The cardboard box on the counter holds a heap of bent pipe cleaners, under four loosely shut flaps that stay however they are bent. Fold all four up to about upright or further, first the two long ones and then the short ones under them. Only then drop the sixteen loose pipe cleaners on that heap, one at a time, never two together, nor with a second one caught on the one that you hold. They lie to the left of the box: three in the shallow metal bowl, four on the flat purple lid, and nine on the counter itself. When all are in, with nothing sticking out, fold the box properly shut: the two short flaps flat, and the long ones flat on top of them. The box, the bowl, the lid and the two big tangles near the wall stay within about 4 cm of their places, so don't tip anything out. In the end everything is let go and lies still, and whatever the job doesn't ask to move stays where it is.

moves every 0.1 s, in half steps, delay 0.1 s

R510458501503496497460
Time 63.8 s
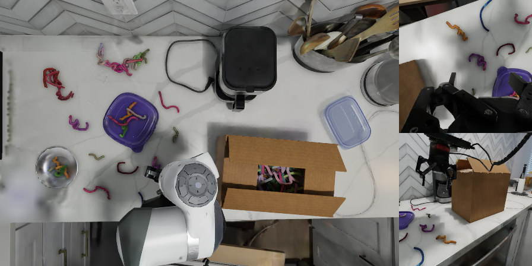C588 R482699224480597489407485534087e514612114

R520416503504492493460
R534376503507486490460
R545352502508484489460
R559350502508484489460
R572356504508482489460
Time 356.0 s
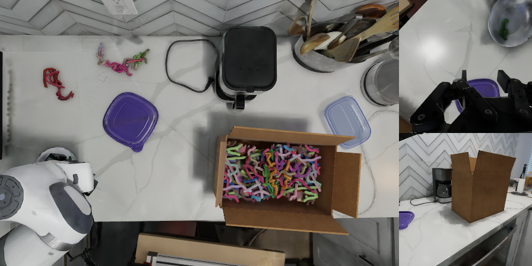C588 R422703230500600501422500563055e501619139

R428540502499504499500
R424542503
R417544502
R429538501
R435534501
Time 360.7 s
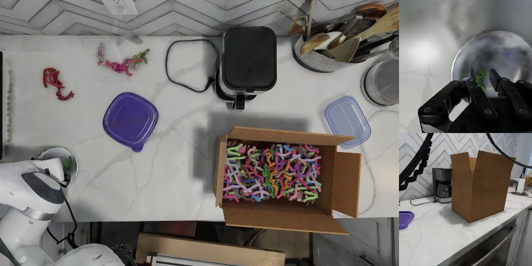C588 R392739227502600499414503552030e484637158

R499508499503492506500
R499506499501492504500
R499504499501494504500
R500504500501494504500
R501504499501496504500
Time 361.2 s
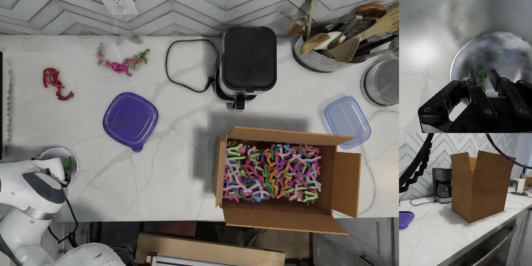C588 R392740227502600499414502550030e484637159

R504502499
R506498500
R507494499
R506492497
R503492494
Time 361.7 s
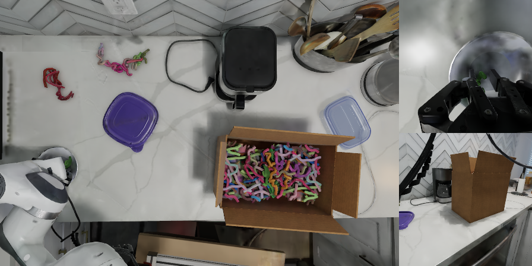C588 R392741228500600500413500549030e484637159

R500494494
R499498496
R497500497
R497502497
R497502497
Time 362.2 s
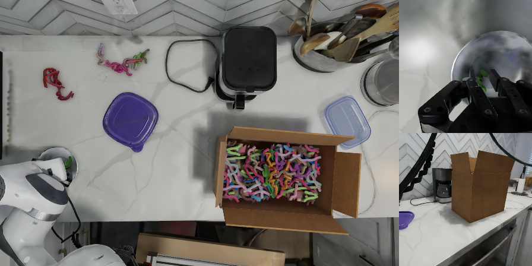C588 R392740227500600500413500549030e484636158

R497502497
hold
hold
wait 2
R499502501500500500470
R499502501500500500470
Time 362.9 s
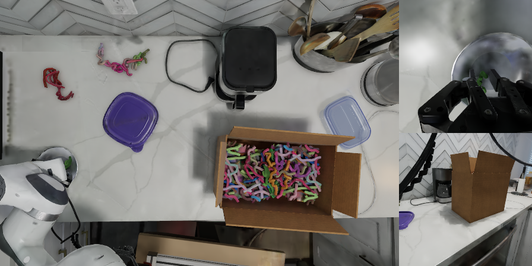C588 R392740227500600500413500549029e484636158

R499502501500500500473
R499502501500500500483
R499502501500500500492
R499502501500500500492
R499502501500500500492
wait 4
R516458501
R533416501
R561380501
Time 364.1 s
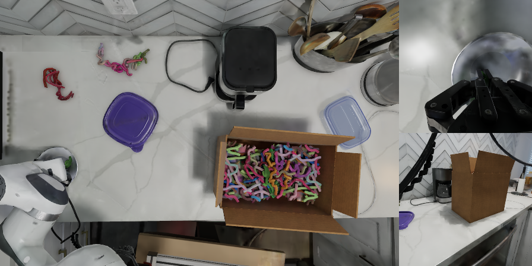C588 R392739227499600500413500549008e485635157

R586356495
R607354488
R619362479
R626374475500498494492
R627382473500498494492
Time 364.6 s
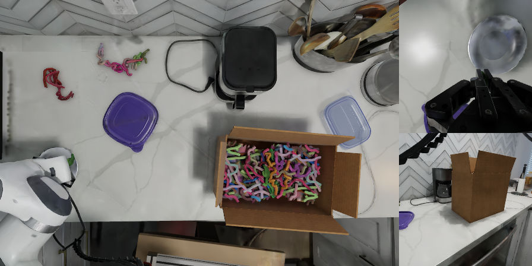C588 R405715230498600500413498550008e494626149

R630388473
R634392475
R638394476
R638396476
R638398476
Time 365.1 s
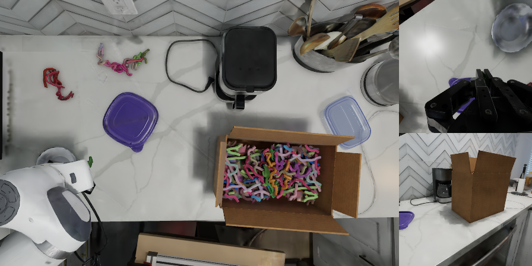C588 R424697229499600500413499549008e502618136

R638400476
R638404476
R638408476
R640412475
R640414475
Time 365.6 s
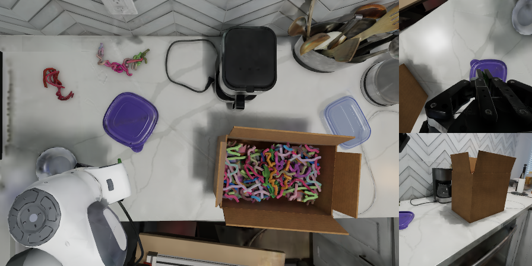C588 R451677229500600501413500549008e509614122

R624426476
R610436476
R597446478
R568460480
R568462482
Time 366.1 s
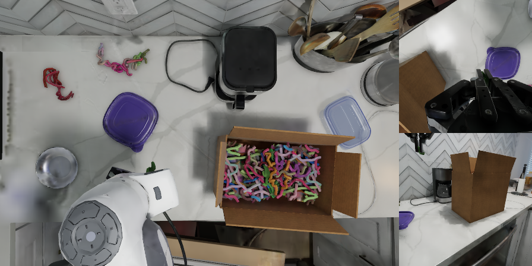C588 R471665228501600501413500550008e513613115

R572460484
R585454485
R569458487
R575458487
R578458487
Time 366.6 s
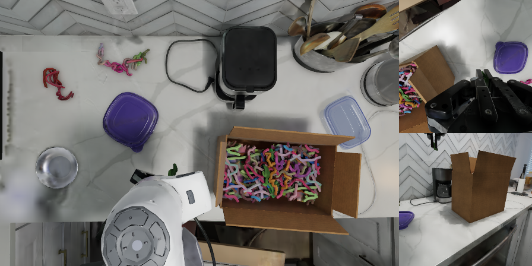C588 R485660227500600501413500550008e515612111

R590456488
R573462488
R578466489
R583468489
R597470489
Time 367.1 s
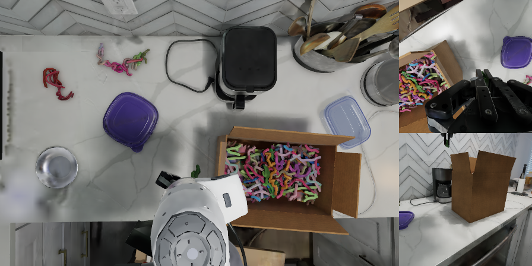C588 R498655227499600501413499549008e516612110

R581472489
R583482489
R586490489
R599496488
R581498487
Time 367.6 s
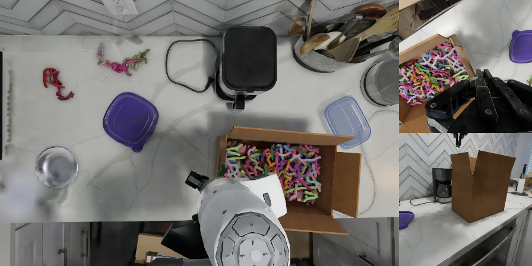C588 R511654227499600501413498549008e517612110

R576516488
R573536488
R579552491
R565542494
R557552494
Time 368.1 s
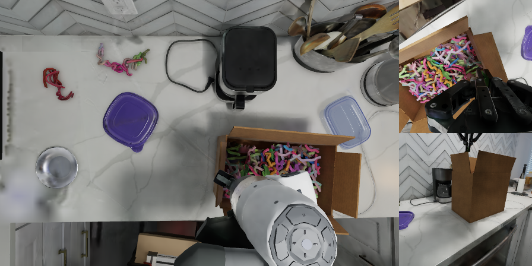C588 R526659227499600499413499550008e519612110

R548560494
R548570494
R541558490
R537552488
R531544488
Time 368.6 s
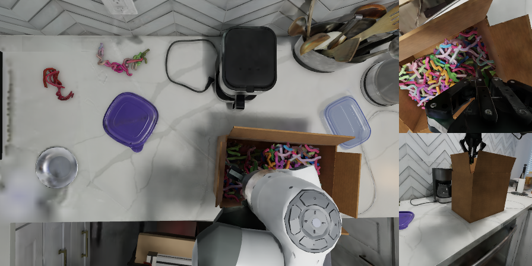C588 R533671228499600499413499550008e519612110

R528538488
R525532488
R523526488
R521518487
R520514489
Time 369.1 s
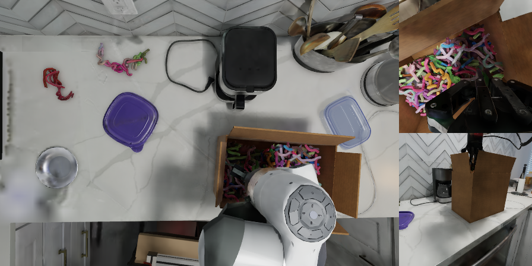C588 R535679228499600499413499550008e520612109

R520512489
R521512490
R521512490
R518508490
R517502491
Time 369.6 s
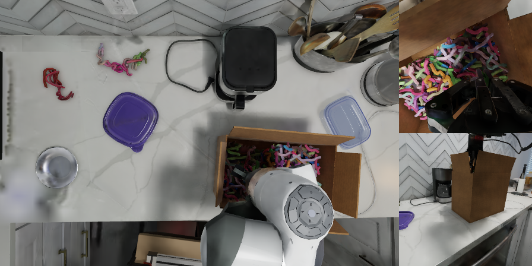C588 R536683227499600499413499550008e520612109

R514496491
R514494491
R514492491
R514494491
R511494491
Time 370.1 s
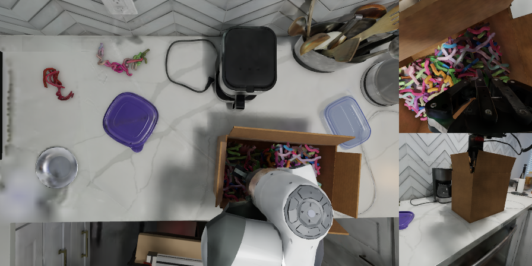C588 R537683227499600499413500550008e520612108

R506496494
hold
hold
R497502503
R497502503
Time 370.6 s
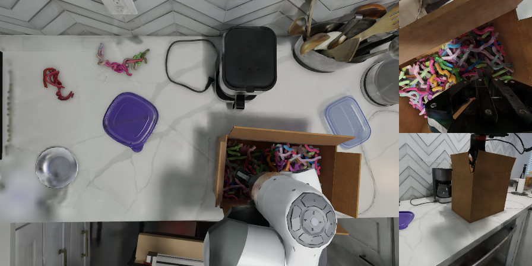C588 R539682226500600500413500549008e520612107

hold
hold
hold
hold
R496458507500484500540
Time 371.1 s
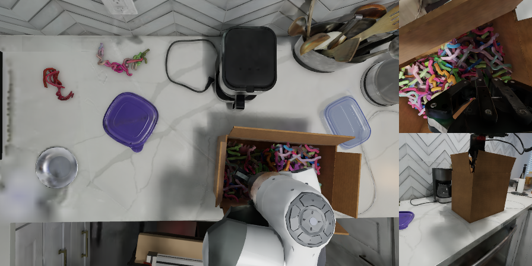C588 R538682226500600500413500549008e520612107

R490416513500468500540
R479380521497454500540
R471360527497450500535
R464358537494446500526
R459364544494446500517
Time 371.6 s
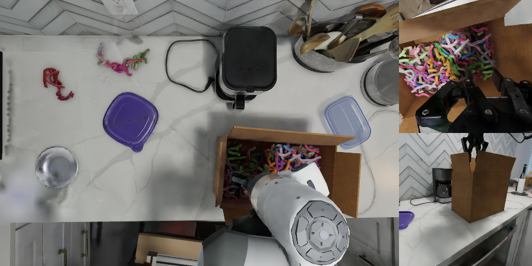C588 R535667228501600503404500528043e520612108

R471408538493462501507
R483448528493478501500
R493480518492490503500
R496492510492494503500
R494494506493496504500
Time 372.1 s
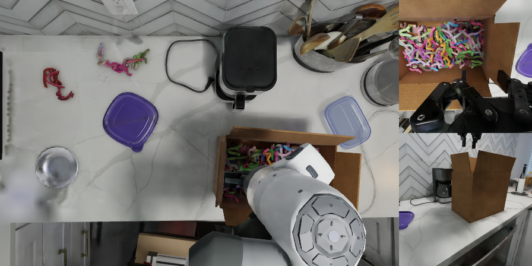C588 R532653233502600503400502510055e520612115

R493492501494498503500
R493492501
R494494500
R496498501
hold
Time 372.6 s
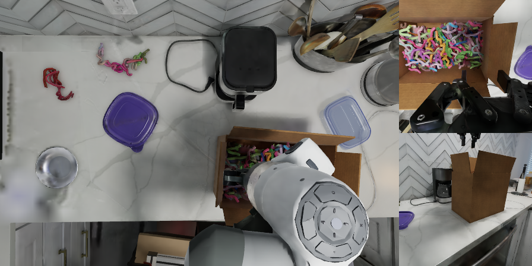C588 R531652233501600500400501509055e520613118

hold
hold
hold
hold
R472504500500500500460
R442506502500500500460
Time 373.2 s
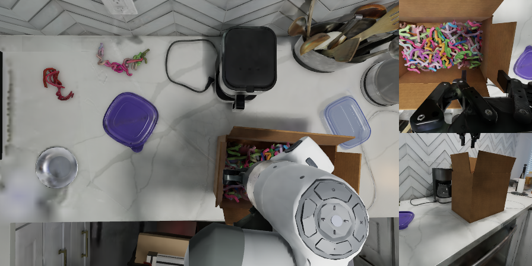C588 R530652234500600500400500508054e520613119

R415510504500500500460
R426510503500502500460
R424514503501504499468
R421516503501506499478
R410518506501506499488
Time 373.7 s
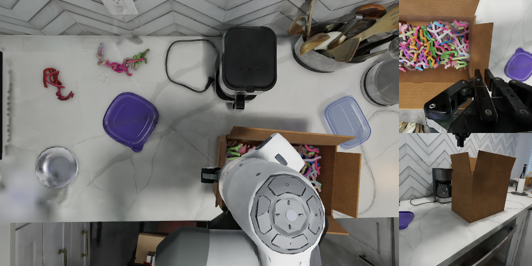C588 R518653234500600499400500505007e519613119

R428516505501506499500
R438532506501508499500
R446546509503508500500
R470568507504508499500
R493584504504506499500
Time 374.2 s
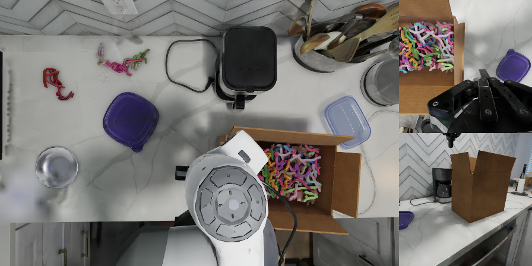C588 R506657235500600498400500505000e518613120

R532566495504506499500
R565542488504506499500
R590516485507506499500
R575504484507502499500
R575510484507500499500
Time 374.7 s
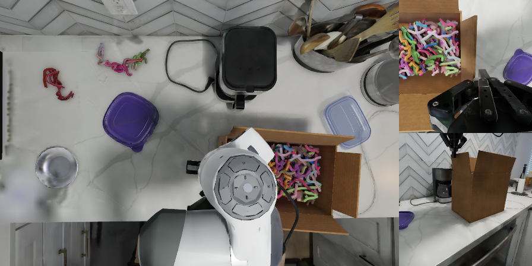C588 R514665236499600497400499508000e518613119

R576520485506500497500
R586530487506500497500
R568528488507500496500
R562544488506498494500
R556560488506498494500
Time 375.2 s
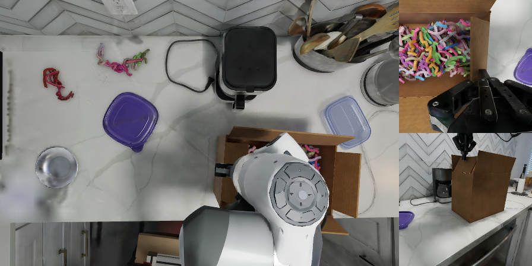C588 R527668234498600498400498509000e520613118

R559576488506498494500
R547562487506498494500
R534560488506498494500
R521556487506498494500
R514542489506498494500
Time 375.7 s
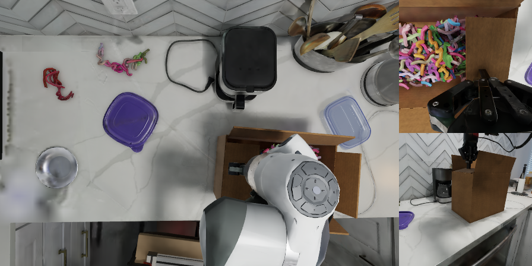C588 R535678234498600498400498509000e521613117

R511530489506498494500
R538484487506498494500
R566448484506498494500
R596424482506500494500
R612408481
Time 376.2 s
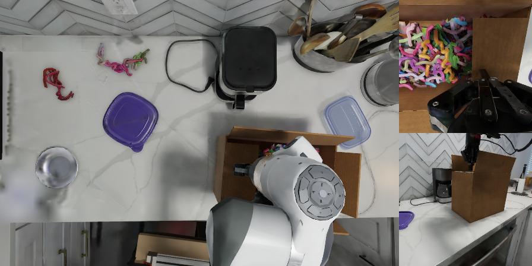C588 R540678234498600499400498509000e522612116

R609420484
R602436488
R592454492497498494500
R592466498497498494500
R596470499496498496500
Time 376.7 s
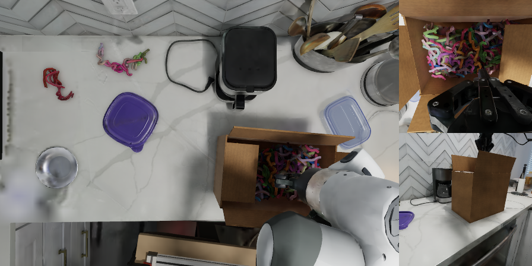C588 R557664230498600502400498509000e523613116

R596472499496498496500
R596472499496498496500
R596474499
R592474501
R595478501
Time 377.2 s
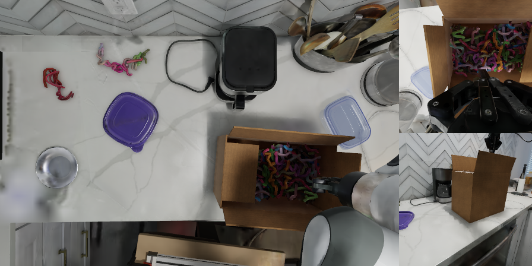C588 R576659228499600500400499508000e526614123

R596480502
R596484502
R596488502
R599490502
R599492502
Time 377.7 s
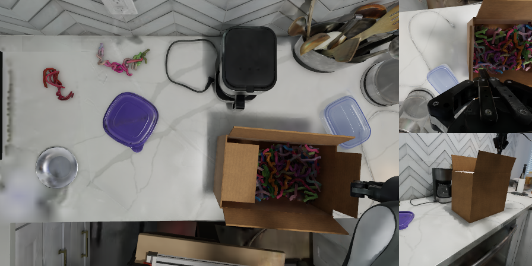C588 R593655227499600500400499508000e530616131

R588512502
R578532504
R542556505
R511572508
R469556512
